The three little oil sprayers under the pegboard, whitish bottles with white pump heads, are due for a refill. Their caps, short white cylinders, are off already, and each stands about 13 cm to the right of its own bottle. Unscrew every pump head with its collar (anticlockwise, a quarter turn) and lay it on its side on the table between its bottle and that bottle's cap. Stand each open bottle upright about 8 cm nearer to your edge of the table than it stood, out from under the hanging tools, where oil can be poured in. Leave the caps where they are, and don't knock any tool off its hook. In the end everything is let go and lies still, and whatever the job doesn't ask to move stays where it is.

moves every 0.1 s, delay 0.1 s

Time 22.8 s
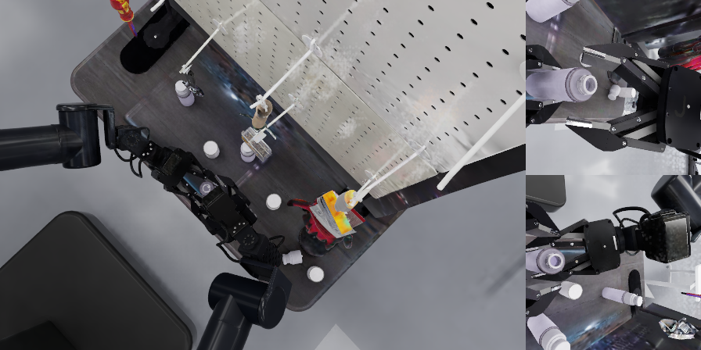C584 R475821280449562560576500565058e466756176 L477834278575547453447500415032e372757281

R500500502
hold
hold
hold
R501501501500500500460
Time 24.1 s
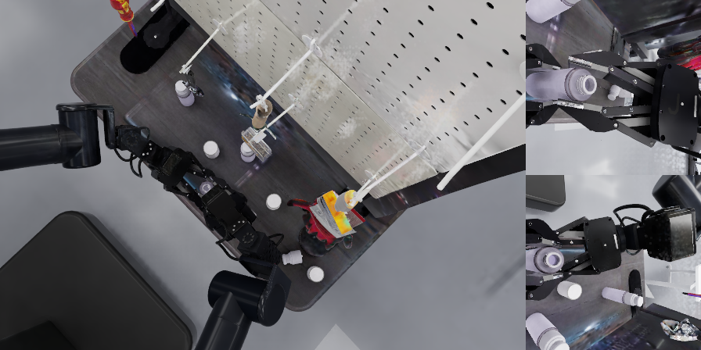C584 R475822281449562560576500565032e466756177 L477834278575547453447500415042e372757281

L499501500500500500508
hold
hold
hold
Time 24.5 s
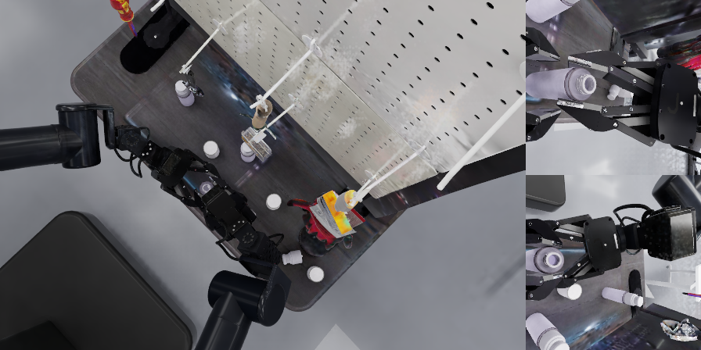C584 R475822281449562560576500565032e466755177 L477834278575547453447500415058e371758281

hold
R509500495 L490494507
R517499489 L480487513
R524500483500503500490 L473485523500494501500
R525502481500505500490 L472486525500488501500
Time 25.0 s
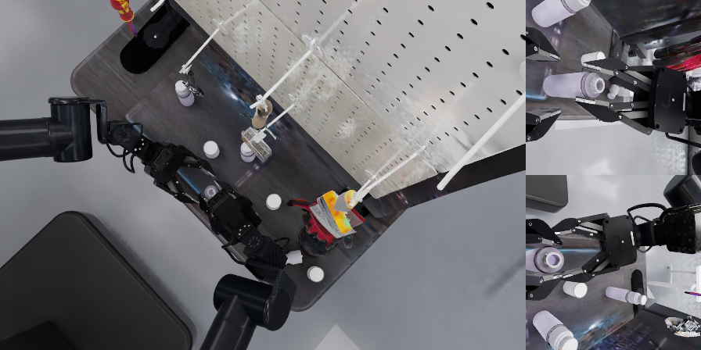C584 R479822278449562560576500565032e467755177 L473830282576547454448500414058e363757286

R518503484500504500490 L478489517500491500500
R516505483501505501490 L481492516500488501500
R519506480501507501490 L484492519500483501500
R521508476500508500490 L482491520499481500500
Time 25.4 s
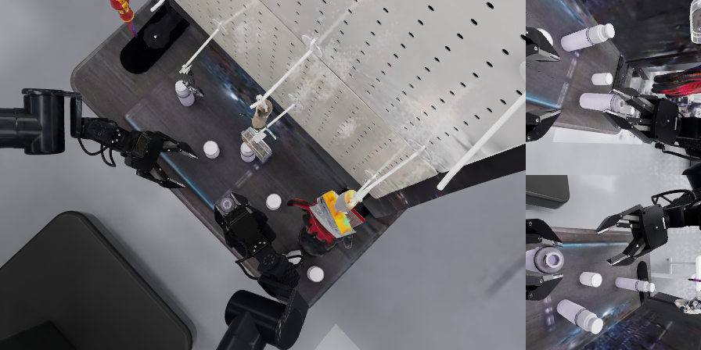C584 R487823271453561563580500560032e468755172 L465826290582548469465500406058e347756293

R518506479500507500490 L481493519499481501500
R515505482500506500490 L481493520499481501500
R515505483500505500490 L483492522500481501500
R514505485500505500490 L484494524500481501508
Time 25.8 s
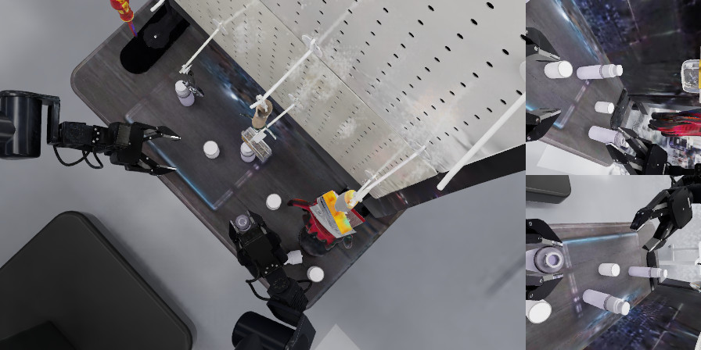C584 R494826263459562567585500552032e468755165 L459823299587548494493500400058e336755294

R514505485500505500490 L486493525499482500508
R512504486500505501490 L488496526499484501506
R512504487500504501490 L491497526500486501500e492504494
R511504488500504500490 L495497523500489500500e497505494
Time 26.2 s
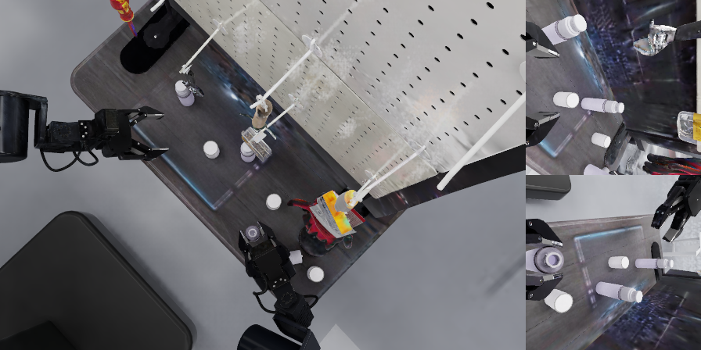C584 R499827258463561570588500547032e469755162 L453820310586549516518500402066e330755293

R510504488500504500490 L497499520499491500500
R508505490 L498501519499492501500
R508505492500502500490 L499500519500493500500
R507506493 L500499517500495500500
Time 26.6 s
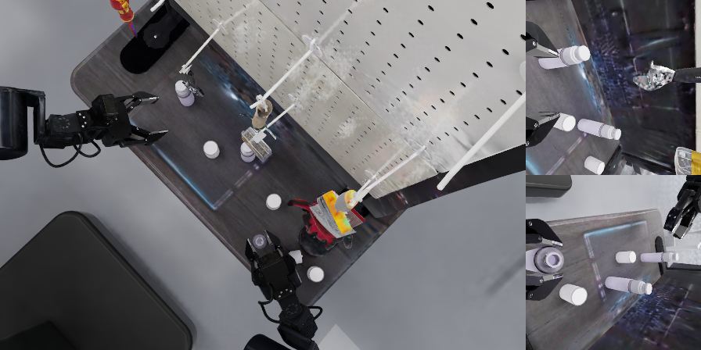C584 R502830254466562571590500543032e469755160 L452820319583550526530500405066e330756292

R506504496 L500499516500495500500
R504503498 L501499510500496500500
R504502499 L501499508500497500500
R503503498 L500500508500497500500
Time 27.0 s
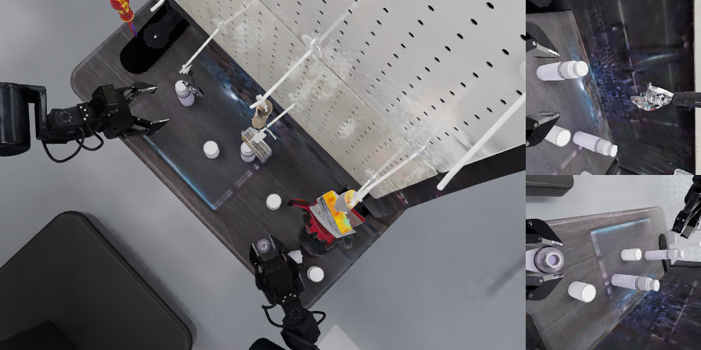C584 R504832252467562571591500542032e469755162 L452820324581550531536500407066e331756292

R503503498 L500499508
R502503499 L500499506499498500500
R502503499 L500499508500497500500
R501503499 L500499507
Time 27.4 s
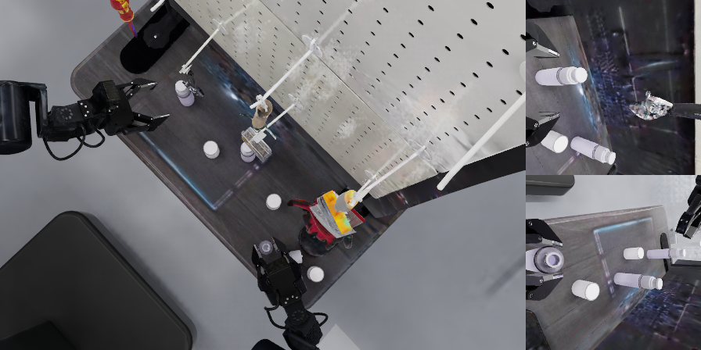C584 R506833251467562571591500542032e469755164 L452820326580550533539500408066e331756292

R502503498501500500525 L501499506500498500500
R502503498501500500525 L501499508500497500500
R502502498500500500522 L500499506
R501500500500500500507 L500500502
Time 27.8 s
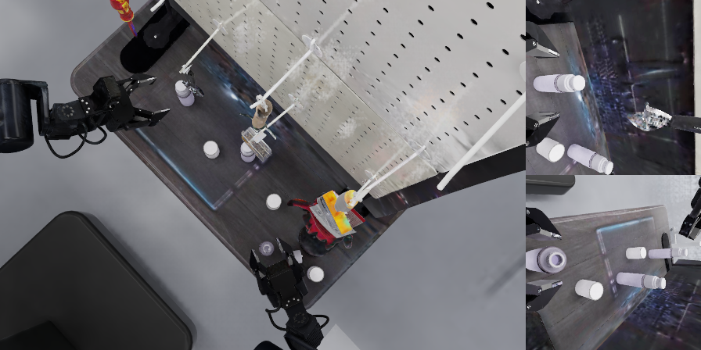C584 R506834250467561572591500542052e469755166 L452820329579550536542500409066e332757292

hold
hold
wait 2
R502495497 L506503503
R504491492 L511506506
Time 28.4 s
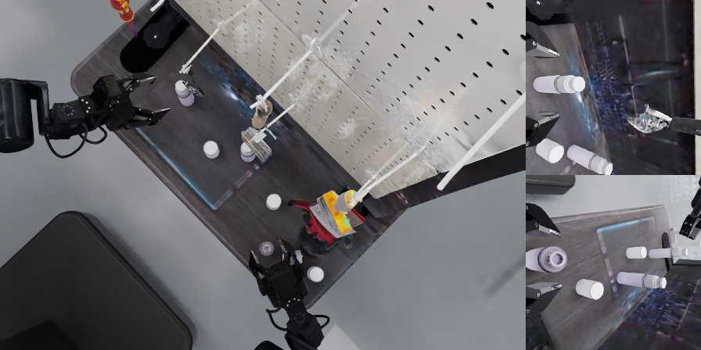C584 R506834250467561572591500542055e469755165 L452820329578550537542500409066e333757292

R505489488 L513507505
R504490487 L512507504
R504487488 L511506504
R505484487 L511505504
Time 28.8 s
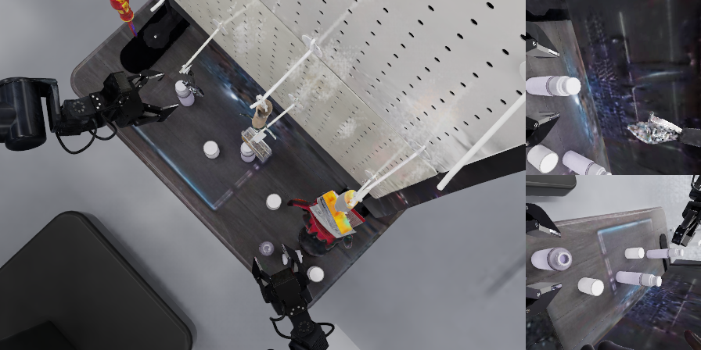C584 R508830246467561572591500542055e470754159 L456823332578550537543500410066e338758291

R504489492 L507503502
R502492494 L506503501
R501490494 L506504502
R502492495 L505503501
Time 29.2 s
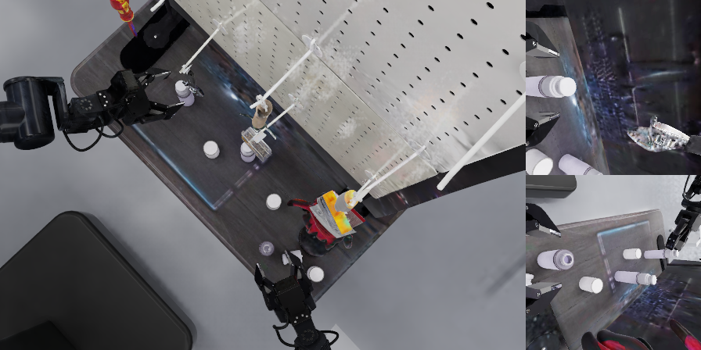C584 R510825243467561572591500542055e471753153 L459825333578550537543500410066e342759290

R501493496 L505502500
R500493496 L505503501
R502494496 L505502500
R501495497 L503501500
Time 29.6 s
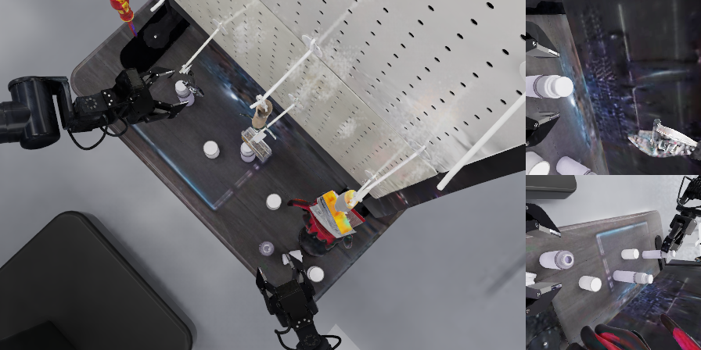C584 R510822242467561572591499542055e471752150 L460826334578550537543500410066e345759290

R501494497 L503501500
R502493496 L502501500
R502493496 L502501500
R501495497 L502501499
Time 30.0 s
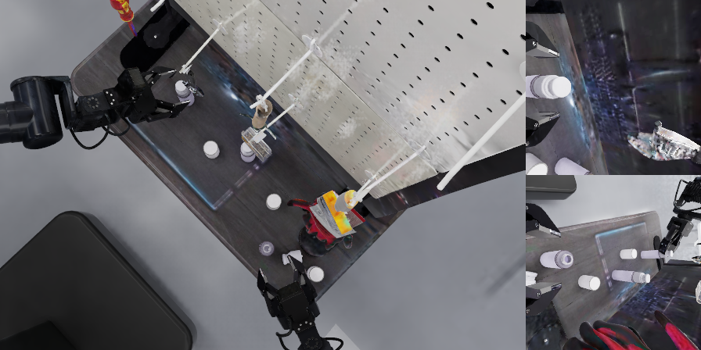C584 R511820241467561572591499542055e472751148 L461826335578550537543500410066e346759289

R500498498 L502501499500501500460
L502501499500501500460
L501500500500501500460
L501500499500501500464
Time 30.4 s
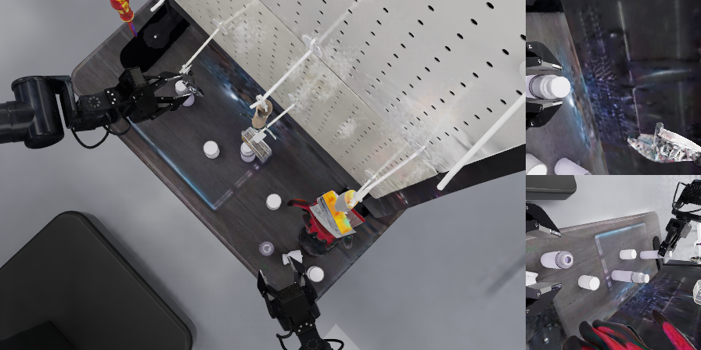C584 R511819241467561572591500542055e472751147 L462827335578550536542500409032e347759289

L500500499500500500474
L500500499500500500474
L500500499500500500474
hold
R492501508501500501507 L494490493500506500490
R485502516502499501507 L488480487500511500490
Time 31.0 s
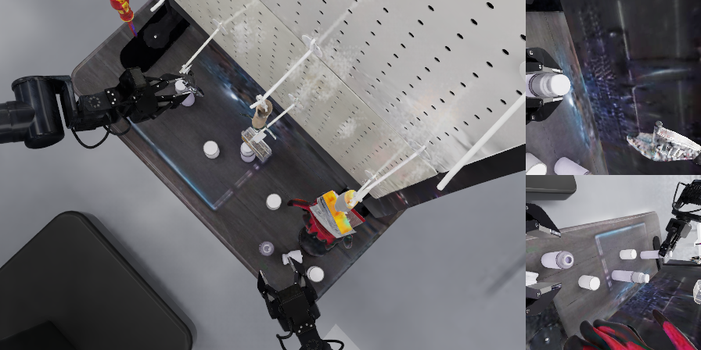C584 R511819241467561572591500542056e472751147 L462826334579550535541499409027e346759290

R476503524503498502505 L488479485501513500490
R473504526503499502500 L493484482501514500490
R475504523503499501500 L496489482500513500490
R474505522503498501500 L500491484500513500490
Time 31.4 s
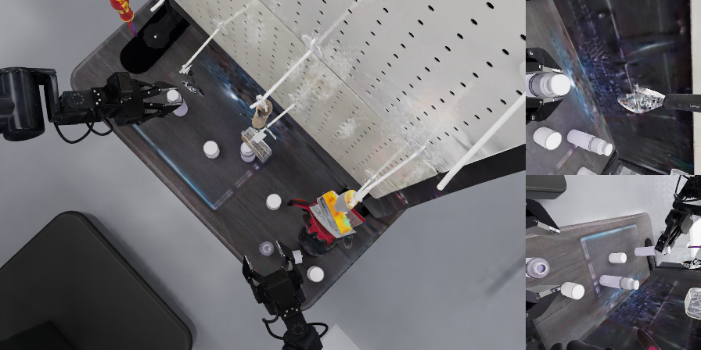C584 R503820250465558574591500542062e469754150 L459819326584550519523499403027e338755294

R473505524503498502500 L505493481501515500490
R477503521503498502500 L506494484501512500490
R478503521503499501500 L507494483500513500490
R476504524503499501500 L508494478500517500490
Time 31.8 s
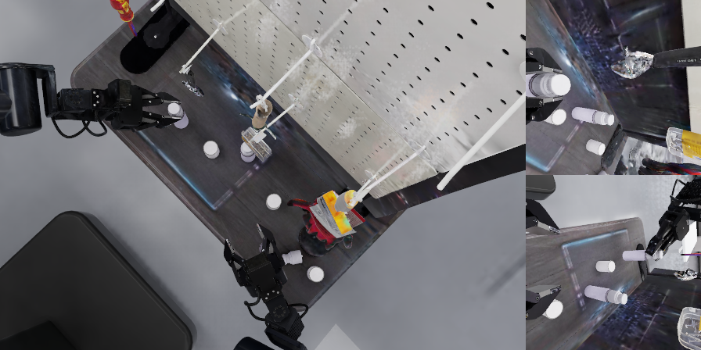C584 R494821258463554576590500544062e467757154 L460817318587550502503499400027e337753297

R481503517 L507496487501511500490
R484503515501499501500 L508496487501511500490
R484502518502499501500 L508496478500516500490
R477503522503498501500 L511493475500519499490
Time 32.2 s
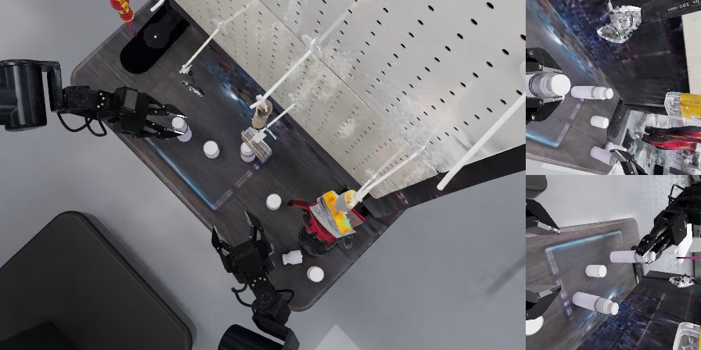C584 R486822265461551577589500545062e464759157 L463816310585551485483499402027e341751298

R481503520503499501500 L511493475501519499490
R484504518 L511494477501518500490
R485504518 L511494477500517500490
R487505516501499500500 L510494481500515499490e521501495
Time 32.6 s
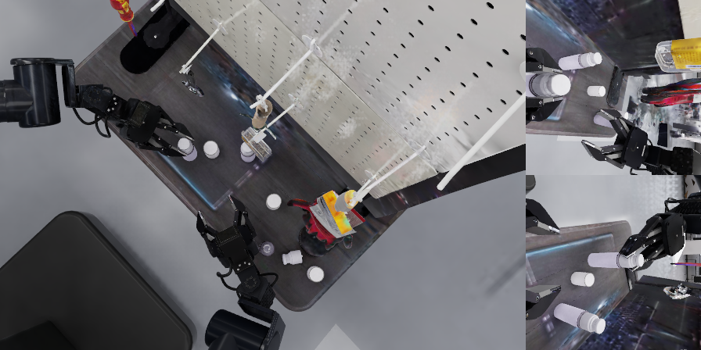C584 R479824272460548578589500546062e461761163 L466814299578550462457499410027e348750299

R489505515 L509495482500514499490e520502494
R492506513 L509495484500512499490
R493505513 L509495485501511500490
R494506512 L507496487500510500490
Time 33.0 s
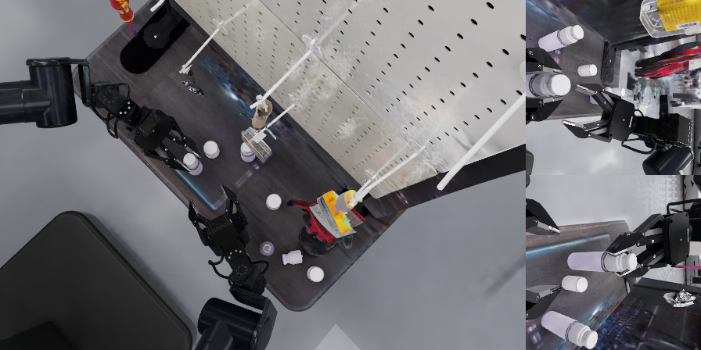C584 R475826278459547578589500546062e459762168 L469812292569550447439500420027e355750297

R494505511 L507496488500509499490
R497503507 L504499494500505500490
R497503506 L504498494500504500490
R497503507 L503498494500505500490
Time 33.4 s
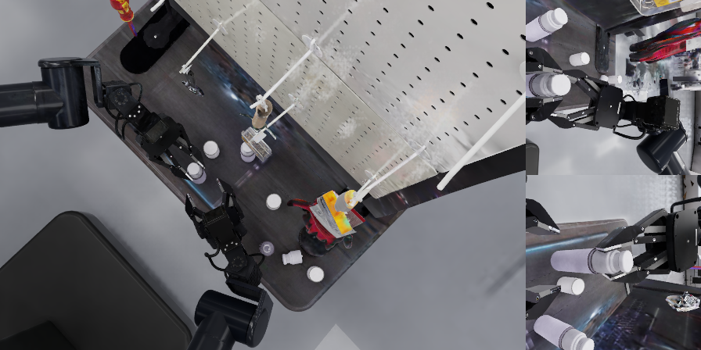C584 R473828281459547578589500546062e458762172 L470812287563550440431499427027e361750296

R496502507 L503498494501504500490
R498502506 L503498495501504500490
R498503506 L503498494500504500490
R497502505 L504498496500503499490
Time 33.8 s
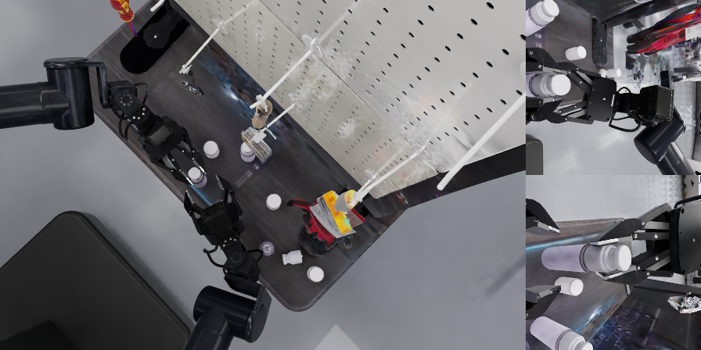C584 R472829283459547578589500546062e458762175 L471811285559550437427500432027e364749295

R497502505 L503499495500504499490
R497502506 L502499495500504500490
R497501505 L503499496
R499500503 L502499499
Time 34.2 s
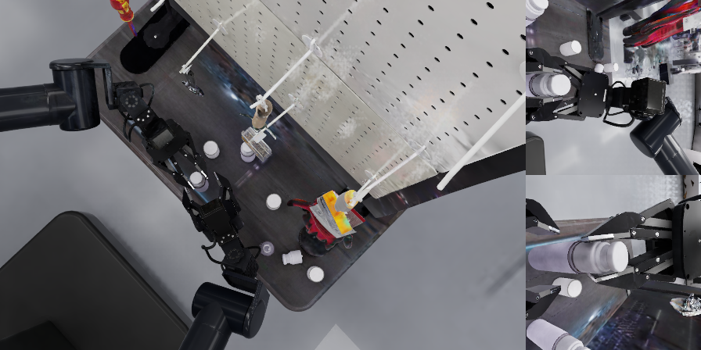C584 R471830285459547578589500546062e457762177 L472811283556550434423500436027e367749294

hold
hold
hold
hold
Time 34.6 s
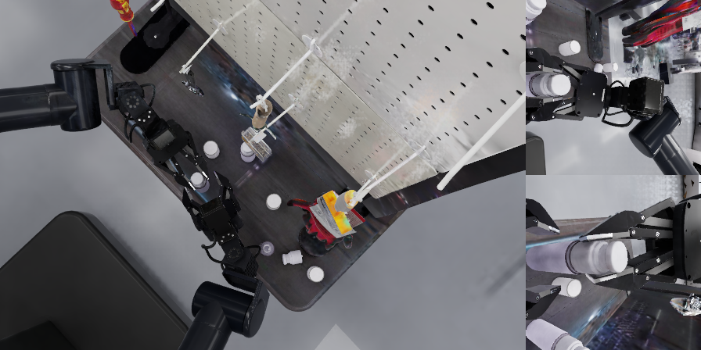C584 R471830285459547578589500546062e457762177 L472811283556550434423500436027e367749294

hold
hold
hold
R499501500501500500460
R498503500501500501460
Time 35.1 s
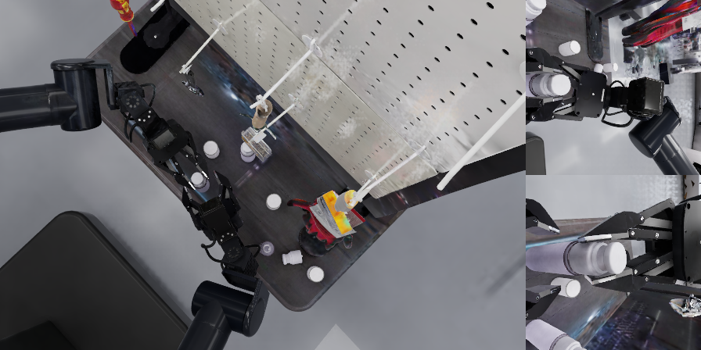C584 R471830285459547578589499546057e457762178 L472811283556550434423500436027e367749294

R499504500500500501460
R500501500500500500468
R500500500500500500469
R500500499500500500469
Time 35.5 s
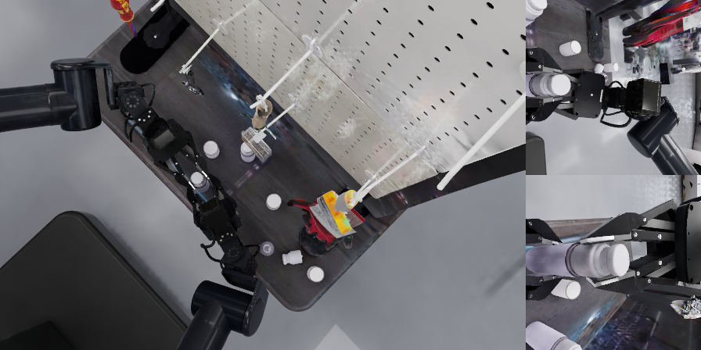C584 R471831285459547578588500547032e456762178 L472811283556550434423500436027e367749294

R500500499500506500469 L500499500500495500490
R501500500500511500490 L501499500500489500490
R498500499500515501490 L499500499499485500490
R498500498500517501490 L498500499499483500490
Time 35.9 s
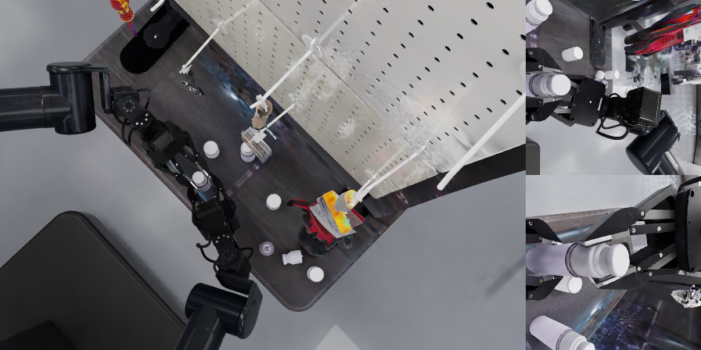C584 R472831286468547582593499536032e455764173 L473811283563551440431500428027e362750296

R497500498500518501490 L497500499499482500490
R497500498500518500490e487508480 L498500499500481500490
R497501498501518501490e487507483 L497500499500481500490
R497501498500517500490 L497500499499482500490
